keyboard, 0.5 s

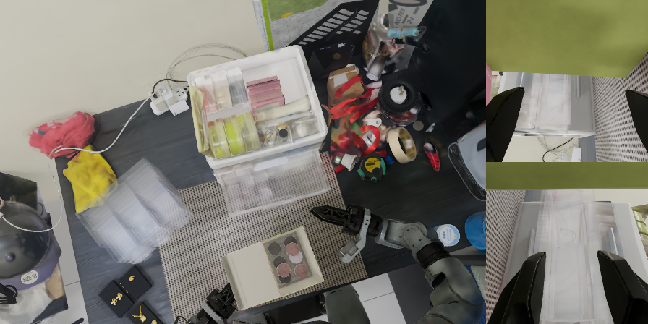R 111 898 92, -96 2 27, -1 -100 4, 38. L -43 930 -45, 67 4 74, 1 100 -6, 82. Camera 1006, -5 97 22, 100 5 0

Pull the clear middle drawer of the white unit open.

R> a3 w1 i1 q1 x1 L> d8 r1 s1 i2 e2
